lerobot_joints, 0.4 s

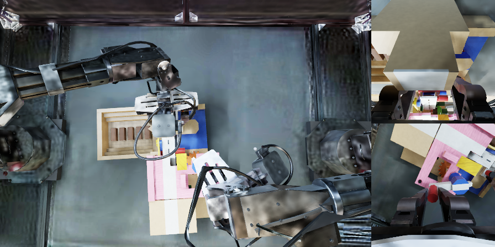R joints 10 9 -7 0 87 161, -76 -62 222, -1 0 -100, 87 50 -1, 16. L joints 23 24 0 -30 77 117, 70 41 96, -51 -5 -86, 8 -100 1, 46. Camera 0 1 699, 12 0 -99, 1 -100 0
{"right_j1.pos": 9.8, "right_j2.pos": 8.8, "right_j3.pos": -7.4, "right_j4.pos": 0.3, "right_j5.pos": 87.1, "right_j6.pos": 160.5, "right_grip.pos": 26, "left_j1.pos": 23.5, "left_j2.pos": 24.2, "left_j3.pos": 0.2, "left_j4.pos": -30.1, "left_j5.pos": 76.7, "left_j6.pos": 117.3, "left_grip.pos": 75}

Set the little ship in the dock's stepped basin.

{"right_j1.pos": 9.6, "right_j2.pos": 9.2, "right_j3.pos": -7.9, "right_j4.pos": 0.0, "right_j5.pos": 87.5, "right_j6.pos": 160.5, "right_grip.pos": 0, "left_j1.pos": 23.7, "left_j2.pos": 21.6, "left_j3.pos": 4.7, "left_j4.pos": -30.6, "left_j5.pos": 75.6, "left_j6.pos": 118.7, "left_grip.pos": 0}
